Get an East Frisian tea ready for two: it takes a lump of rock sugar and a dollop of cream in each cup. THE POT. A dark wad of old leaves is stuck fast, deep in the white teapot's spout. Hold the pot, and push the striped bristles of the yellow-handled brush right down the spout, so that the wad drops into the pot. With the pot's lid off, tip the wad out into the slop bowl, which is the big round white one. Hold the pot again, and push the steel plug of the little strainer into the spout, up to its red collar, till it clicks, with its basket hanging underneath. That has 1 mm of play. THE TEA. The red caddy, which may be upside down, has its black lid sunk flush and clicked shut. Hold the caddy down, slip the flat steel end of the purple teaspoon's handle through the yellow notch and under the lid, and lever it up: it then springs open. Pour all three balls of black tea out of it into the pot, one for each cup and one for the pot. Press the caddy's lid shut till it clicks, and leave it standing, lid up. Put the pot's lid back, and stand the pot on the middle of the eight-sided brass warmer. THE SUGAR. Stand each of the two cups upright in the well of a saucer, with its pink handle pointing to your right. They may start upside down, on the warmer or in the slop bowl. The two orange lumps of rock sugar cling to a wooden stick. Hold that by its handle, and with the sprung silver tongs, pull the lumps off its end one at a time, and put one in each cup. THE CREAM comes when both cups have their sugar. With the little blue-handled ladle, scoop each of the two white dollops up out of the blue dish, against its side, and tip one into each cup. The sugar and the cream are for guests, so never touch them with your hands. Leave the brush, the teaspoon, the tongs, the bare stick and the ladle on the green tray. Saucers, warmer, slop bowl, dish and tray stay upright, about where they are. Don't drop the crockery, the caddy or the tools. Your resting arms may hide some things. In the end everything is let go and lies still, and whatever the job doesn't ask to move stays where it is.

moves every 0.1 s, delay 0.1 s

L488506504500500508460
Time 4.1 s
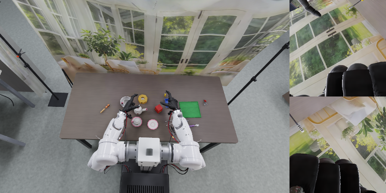C561 R549806417410506543458512410093e593791288 L493798403598490517484513598091e427790286

L475512508499501517460
L467512511499501520469
L469510511500501520489
L470512511499500520495
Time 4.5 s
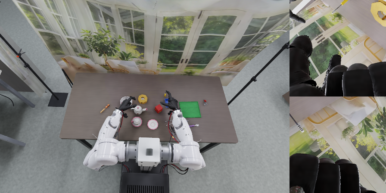C561 R549806417410506543458512410093e593791288 L484803405598512516483511598040e420786288

L469511511499500520500
L469511510500501520500
L469511511500501520500
L469513511499501520500
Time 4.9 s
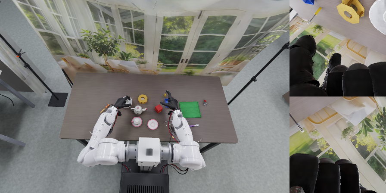C561 R549806417410506543458512410093e593791288 L472809409591540514482507598037e412781292

L470513510499501520500
L473512509499501518500
L477510508499500515500
L482508507499500512500
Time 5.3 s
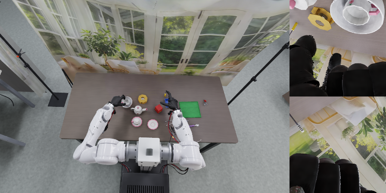C561 R549806417410506543458512410093e593791288 L460814413577563513481503598037e407776296

L490505503499500507500
L492504503500500505500
L491505503500501506500
L490505503499501506500
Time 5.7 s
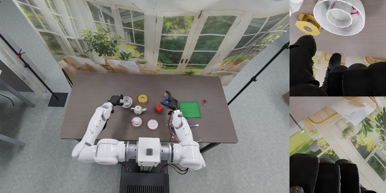C561 R549806417410506543458512410093e593791288 L455816415569571512481501598037e405774298

L492504502499500505500
L494504502500500505500
L494504502500500505500
L493503502499500505500
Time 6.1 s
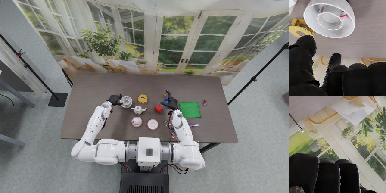C561 R549806417410506543458512410093e593791288 L452818416564576512482500598037e404773299

L494503502499500504500
L496502501
L499501500
hold
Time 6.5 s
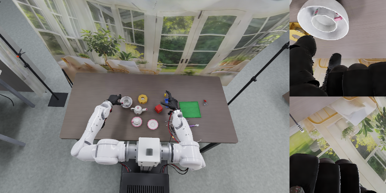C561 R549806417410506543458512410093e593791288 L450819417561579511482500598037e404773300

hold
hold
R502509510494503496460 L506507510504495505482
R504519520488507491460 L512514521507491509482
R503519525487508490464 L522517523508490508494
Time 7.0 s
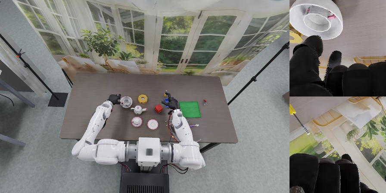C561 R550810419412513546455508411059e593791290 L450820420555582518476495597022e406775301

R501518525487507490483 L520517525508489508500
R502519526486507490493 L518521521506491507500
R502519526486507490500 L515524517505493506500
R502518526487507490500 L507516509502496503500
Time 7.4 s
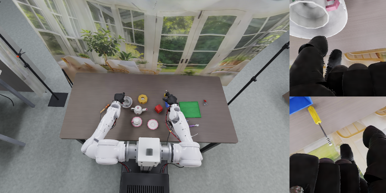C561 R553819429421536550445497416032e590791300 L457828429541584534464481591018e417782306

R501519526487507490500 L504507502
R501519527487508490500
R501519527486508489500
R501517525487506490500
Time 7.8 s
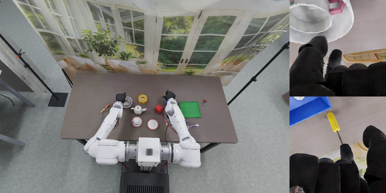C561 R555830440437560548433489426032e584788316 L458831431539585536463480590018e420784308

R500513522490505492500
R501511518492505494500
R499506510495502497500
R500506507497501497500
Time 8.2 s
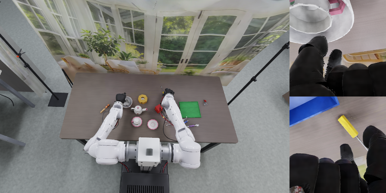C561 R555834446445570545428487432032e579784328 L459831431539585536462480590018e420784308

R501509506497502497500
R499509506497502498500
R499507505498501498500
R500506504498501498500
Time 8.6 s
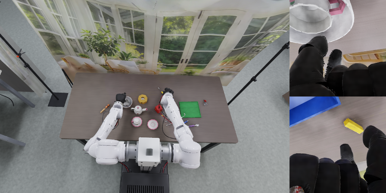C561 R556838449448574543426486434032e575781332 L459831431539585536462480590018e420784308

R500506504498501498500
R500505505498501498500
R500505504498501499500
R499503503
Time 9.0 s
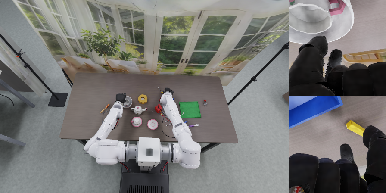C561 R556840450450576541425486435032e573779335 L459831431539585536462480590018e420784308

hold
hold
hold
hold
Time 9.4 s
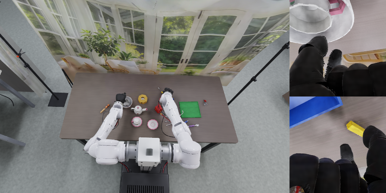C561 R556841450451577541425486436032e572779336 L459831431539585536462480590018e420784308

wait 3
R498502500 L500502500
R496504501 L500504500
R496504501 L500504500
R496504501 L501505500
R496504501 L501505500
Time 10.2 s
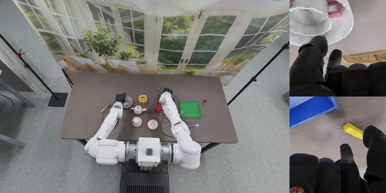C561 R555842451451577541425486436032e570778337 L458832431539585536462480590018e420784308

R496504500499499501500 L501505499
R496504501 L501504499
R496505501 L501505499501501501500
R496504501 L501505499
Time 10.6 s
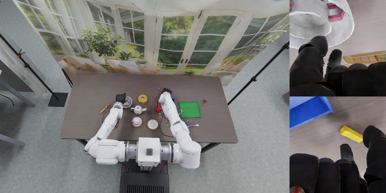C561 R553843451450577540425485435032e569777338 L458833431539585536462479590018e421784308

R496504501 L501506499
R496505501 L502507499
R496504500 L502506499
R498505500 L501502500
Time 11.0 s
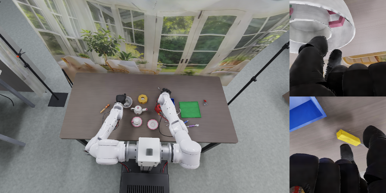C561 R551845452450577540425485435032e566776339 L458836431539585536462479590018e422785308

R500506501500499501500
R500505500
R501504500
R500504500
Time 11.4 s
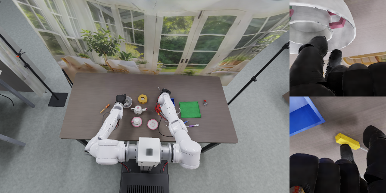C561 R551847452449576540426484434032e565775340 L458836431539585536463479590018e422785309

R500506499
R500507498
R500500500500500500500
R500500500
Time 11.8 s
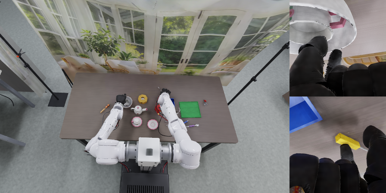C561 R551847453449576541426485434032e564774341 L459836431539585536463479590018e422785309

hold
hold
hold
hold
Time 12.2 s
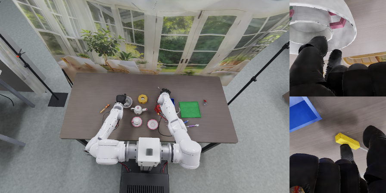C561 R551847453449576540426485434032e564774341 L458836431539585536463479590018e422785309

R500503499 L500506500
R500505498 L500513500
R502504493 L501515499
R504503489498500500500 L501512499
R506504486 L503505501495495499491
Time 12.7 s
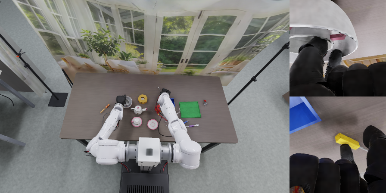C561 R551847452448575541426485434032e565775340 L458840431539585536463478590018e424785309

R507504486497500499500 L505502502491490498491
R507504486497500499500 L509497504490488497500
R507504487 L507498503490488498500
R507504487498500499500 L508497503490488498500
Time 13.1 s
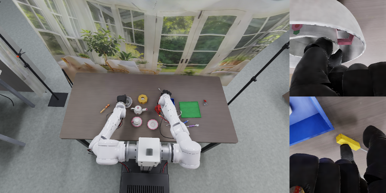C561 R552847448449577539426484434032e569779335 L459841431535588530450490586010e427786312

R507504486497500499500 L508498503490488498500
R505500490 L506498503495493499492
R503496495 L503499502499498499492
R503496503500502501500
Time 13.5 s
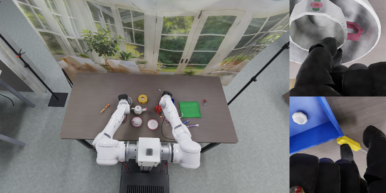C561 R554847444449578537426482435032e572781333 L461840432533591526440499580002e432786317

R504497509501504502500
R504498510501504502500
R501498506
R501498505501502502500
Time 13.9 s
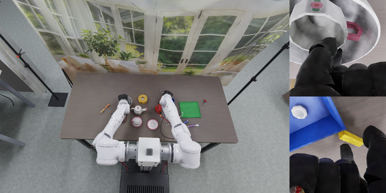C561 R556846447449577539424481438032e571780334 L461841432534591526439500579001e432786317

R502499507501503502500
R502498508501503502500
R501498508501502502500
R501498506501502502500
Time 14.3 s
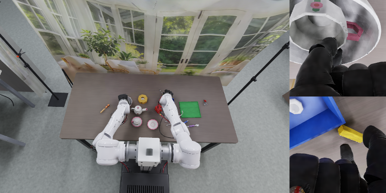C561 R556846449449575542422480440032e570779336 L461841432534590526439500579001e432786317

R501499503
hold
hold
hold
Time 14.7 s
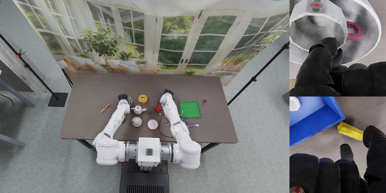C561 R557846450448574543422479441032e568778337 L461841432534590526439500579001e432786317

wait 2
R499504502502501497500 L500494500
R498508504503502495500 L500490500
R497510502502502496500 L499487501
R499505501 L499491502
R500504500 L499492502
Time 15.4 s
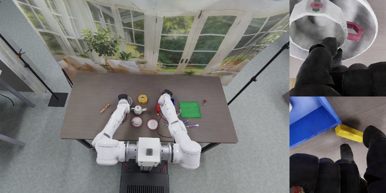C561 R556848451453575547420485442032e565776339 L462838432534591525439501579001e431786317

R500504500 L499491502
R500505500 L499488502
R500505500 L500488503
R501505500 L500489503
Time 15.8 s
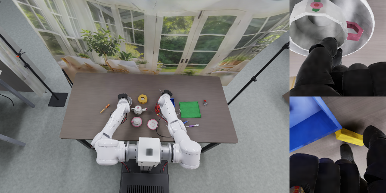C561 R556850451453575547420486442032e563775340 L461836431534591525439501579001e430786317

R500503499500500500468 L500492503
R500503498500500500468 L499495502
R501502499500500500494 L499496502
R501502499500500500494 L499497502
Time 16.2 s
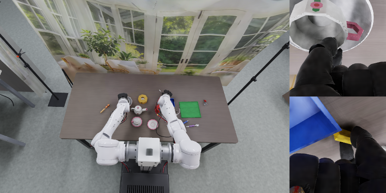C561 R556850452453574548420486442010e563775340 L461835432534591525439501579001e430785317

R501502498499500500494 L500497502
R501502498 L500497502
R501502499 L500497502
R502502499 L499497502
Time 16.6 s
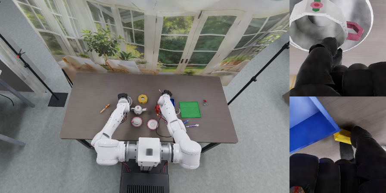C561 R556850452453574547420486442010e563775340 L461834432534591525439501579001e430785317

R502502498 L499497502
R502502498 L500498501
R502502498 L500498501
R502502499 L500498501
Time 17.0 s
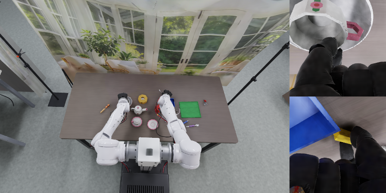C561 R555850452453574547420486442010e563775340 L461834432534591525439501579001e430785317

R502502499 L500498501
R502502498 L500498501
R501502498 L499498501
R502502498
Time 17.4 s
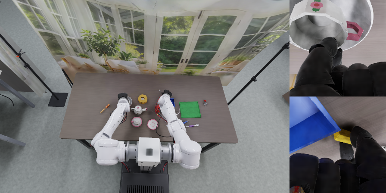C561 R555850452453574547420486442009e563775340 L461834432534591525439501579001e429785317

R502502499
R502502499
R502502498
R502502498
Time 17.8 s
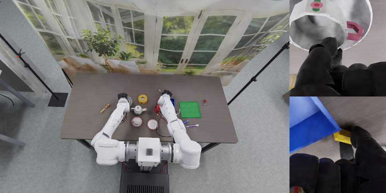C561 R556850452453574547420486442009e563775340 L461834432534591526439500579001e429785317

R502502498
R502502499
R502502499
R502502498
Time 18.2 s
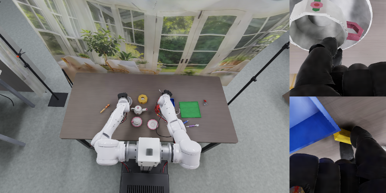C561 R556850452453574547420486442009e563775340 L461834432534591526439500579001e429785317

R502502498
R502502499
R502502499
R502502498
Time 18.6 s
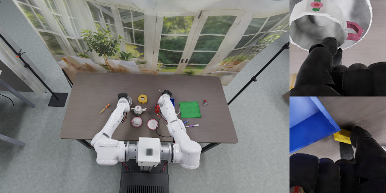C561 R556850452453574547420486442009e563775340 L461834432534591526439500579001e429785317

R501502498
R502502498
R502502499
R502502499
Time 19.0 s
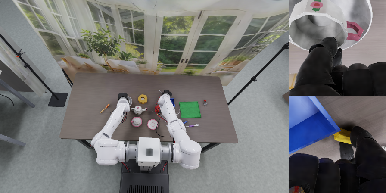C561 R556850452453574547420486442009e563775340 L461834432534591526439500579001e429785317

R502502498
R501502498
R502502498
R502502499
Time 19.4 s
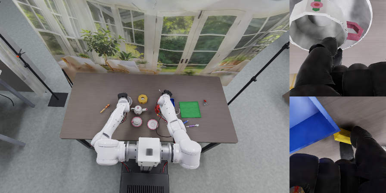C561 R555850452453574547420486442009e563775340 L461834432534591526439500579001e429785317

R502502499
R502502498
R502502498
R502502498
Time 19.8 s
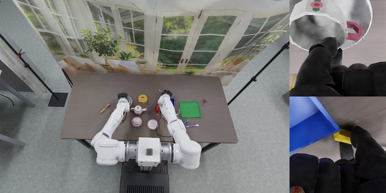C561 R555850452453574547420486442009e563775340 L461834432534591526439500579001e429785317

R502502499
R502502499
R502502498
R502502498
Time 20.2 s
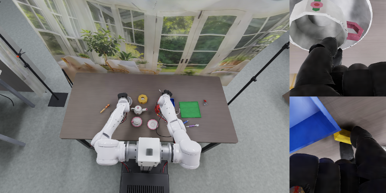C561 R556850452453574547420486442009e563775340 L461834432534591526439500579001e429785317

R502502498
R502502499
R502502499
R502502499
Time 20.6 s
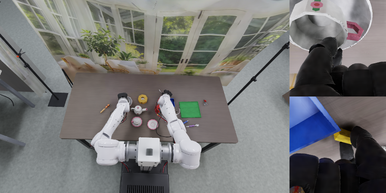C561 R556850452453574547420486442009e563775340 L461834432534591526439500579001e429785317

R502502498
R501501498
R502502498
R502502499
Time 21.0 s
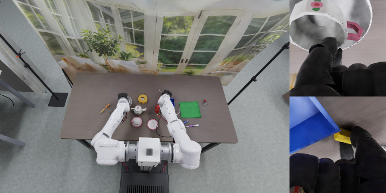C561 R555850452453574547420486442009e563775340 L461834432534591526439500579001e429785317

R502501499
R502502499
R502502499
R502495499 L501485500
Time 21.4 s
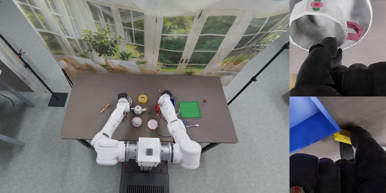C561 R556850452453574547420486442009e563775340 L461834432534591526439500579001e429785317

R501489498 L501470500
R502491500 L501475502
R502492499 L504476499501506500500
R502490498 L506472494499510500500
